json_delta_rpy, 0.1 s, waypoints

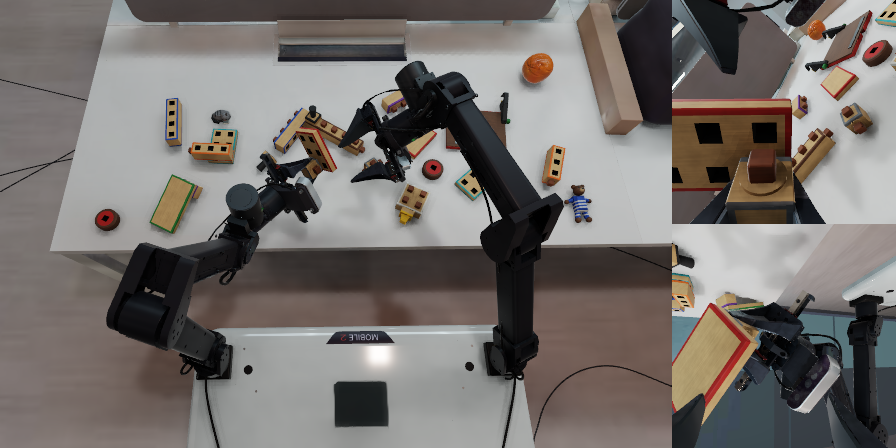R 360 18 217, -24 80 -54, -96 -29 0, 81. L 381 99 154, 72 -69 -9, -48 -40 -78, 31. Camera -42 57 907, 36 -1 -93, -1 -100 1

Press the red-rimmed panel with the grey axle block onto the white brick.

{"right": {"position": {"x": -1.4, "y": 0.6, "z": 7.2}, "rotation": {"roll": 1.4, "pitch": -0.4, "yaw": 0.2}}, "left": {"position": {"x": -5.9, "y": -6.1, "z": 5.6}, "rotation": {"roll": 3.8, "pitch": -9.6, "yaw": -7.4}, "grip": 0.00}}
